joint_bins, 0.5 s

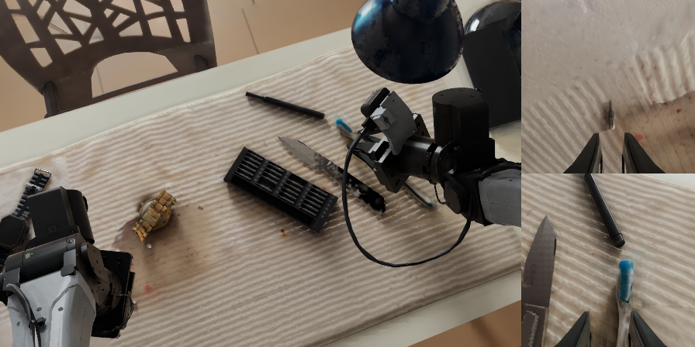R joints -5 105 40 19 -29 -23, 406 -183 27, 65 44 -63, 53 -85 -5, 26. L joints -1 101 65 -54 0 -65, 304 224 49, 0 -1 -100, 90 -43 1, 16. Camera 159 71 824, 30 -11 -95, -35 -94 0

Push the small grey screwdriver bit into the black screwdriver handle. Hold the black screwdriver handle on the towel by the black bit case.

137 164 177 115 108 116 67 128 128 128 128 128 128 38
